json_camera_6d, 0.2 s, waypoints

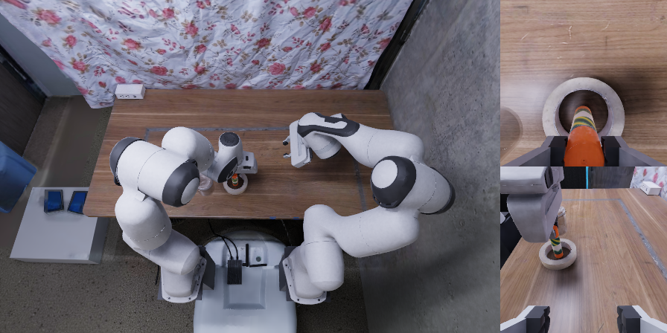R 152 -74 1248, -70 32 64, 1 -89 45, 50. L -69 32 1283, 1 45 89, 100 0 -1, 25. Camera 1257, -1 -46 -89
{"right": {"position": [0.152, -0.074, 1.248], "rotation": [-0.716, -0.324, -0.619, 0.012, -0.891, 0.453], "gripper": 0.050}, "left": {"position": [-0.069, 0.032, 1.283], "rotation": [0.007, -0.891, 0.454, 1.000, 0.001, -0.014], "gripper": 0.025}}

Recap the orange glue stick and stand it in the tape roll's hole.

{"right": {"position": [0.152, -0.074, 1.247], "rotation": [-0.716, -0.324, -0.619, 0.012, -0.891, 0.453], "gripper": 0.050}, "left": {"position": [-0.069, 0.032, 1.284], "rotation": [0.008, -0.890, 0.455, 1.000, 0.003, -0.013], "gripper": 0.050}}
